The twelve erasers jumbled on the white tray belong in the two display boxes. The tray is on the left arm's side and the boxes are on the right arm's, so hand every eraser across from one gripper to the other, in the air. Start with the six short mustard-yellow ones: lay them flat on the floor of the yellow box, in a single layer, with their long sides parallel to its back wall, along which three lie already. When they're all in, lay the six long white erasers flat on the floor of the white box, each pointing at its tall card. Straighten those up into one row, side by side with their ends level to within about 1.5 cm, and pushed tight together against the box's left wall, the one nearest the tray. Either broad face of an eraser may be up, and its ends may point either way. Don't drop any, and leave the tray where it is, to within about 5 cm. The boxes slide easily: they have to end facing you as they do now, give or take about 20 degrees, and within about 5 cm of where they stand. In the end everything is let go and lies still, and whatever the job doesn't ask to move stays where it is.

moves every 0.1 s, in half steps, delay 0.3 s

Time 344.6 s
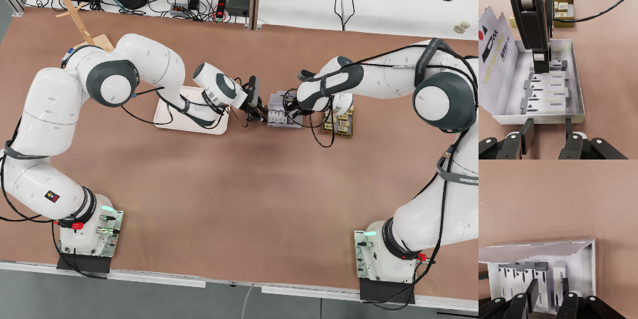C566 R554766416470595507594531487034e614622339 L529768415570571491489499401040e413647368

R512508481498494500500
R512508483
R512506483
R512506483
R512506483
R512506483
R512506483
R512506483
R512506483
R512506483
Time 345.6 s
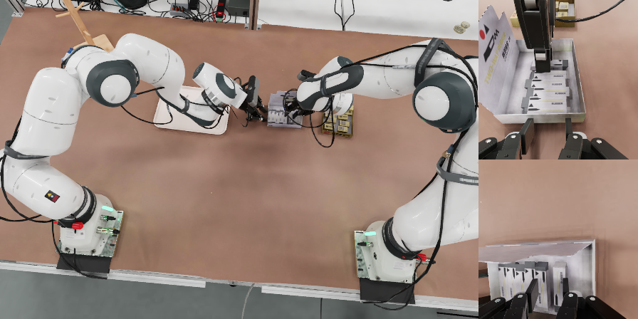C566 R554767416470595507594531488034e614622339 L529768415570571492489499401040e413647368

R512506483
R512506483
R512506483
R512500481
R512492481
R516488480
R518484480
R518484480
R518484480
R518486478
R516486478
R514484481
R505480486
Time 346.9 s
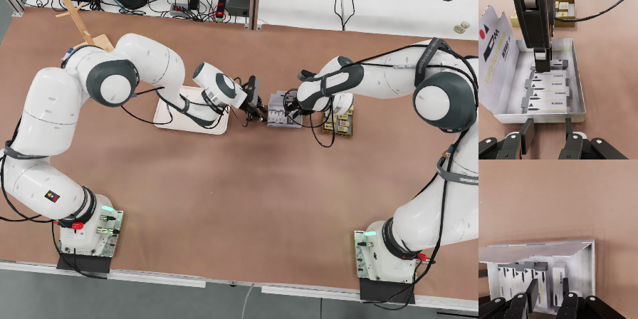C566 R554767416470595506595531489034e614622339 L529768415570571492489499401040e413647368

R499478490
R497482492
R498488496
hold
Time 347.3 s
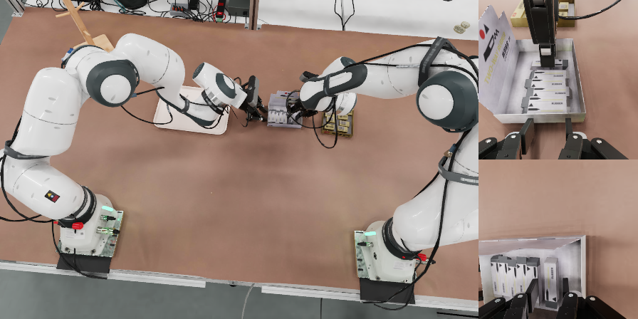C566 R556766414470595505595530490034e616621339 L529768415570571492489499401040e413647368

hold
R498506504
R498506504
R498506504
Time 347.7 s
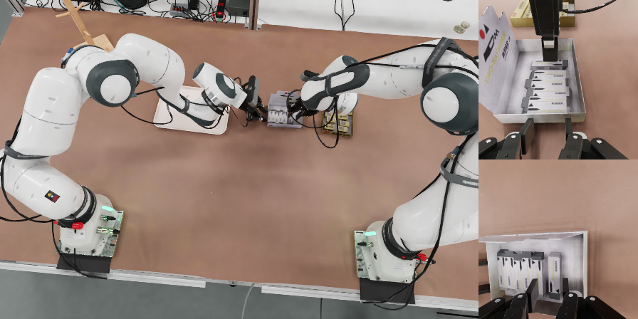C566 R556764413470595505595531490034e616619337 L529768415570571492489499401040e413647368

R498506504
R498506504
R498506504
R498506504
R498506504
R500510504
R502514504
R502516504
R501516506
